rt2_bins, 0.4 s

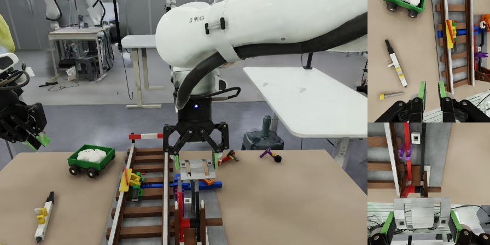R 403 -56 199, -25 -2 -97, 9 -100 0, 76. L 450 316 239, 20 -40 -89, -1 -91 41, 20. Camera -108 -34 557, 90 1 -43, 1 -100 -1

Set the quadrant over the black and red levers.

0 126 137 122 127 129 127 145 128 128 128 128 128 128 194
